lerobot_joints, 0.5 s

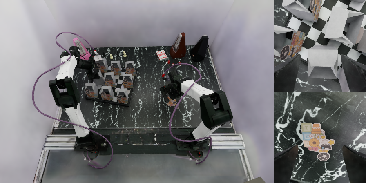R joints 19 95 56 -34 -2 -5, 293 -202 37, 27 12 -96, 41 -91 0, 88. L joints 10 119 106 -64 44 80, 450 291 134, 27 -66 -70, -95 -30 -8, 80. Camera -157 -3 956, 48 3 -88, 0 -100 -3
{"right_j1.pos": 19.4, "right_j2.pos": 94.9, "right_j3.pos": 56.3, "right_j4.pos": -34.2, "right_j5.pos": -2.1, "right_j6.pos": -5.1, "right_grip.pos": 99, "left_j1.pos": 10.1, "left_j2.pos": 119.3, "left_j3.pos": 105.5, "left_j4.pos": -64.3, "left_j5.pos": 43.9, "left_j6.pos": 79.5, "left_grip.pos": 90}

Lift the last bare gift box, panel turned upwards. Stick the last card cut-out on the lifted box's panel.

{"right_j1.pos": 19.7, "right_j2.pos": 99.3, "right_j3.pos": 56.2, "right_j4.pos": -34.1, "right_j5.pos": -1.9, "right_j6.pos": -5.1, "right_grip.pos": 100, "left_j1.pos": 10.2, "left_j2.pos": 123.4, "left_j3.pos": 105.1, "left_j4.pos": -64.2, "left_j5.pos": 43.6, "left_j6.pos": 79.7, "left_grip.pos": 83}
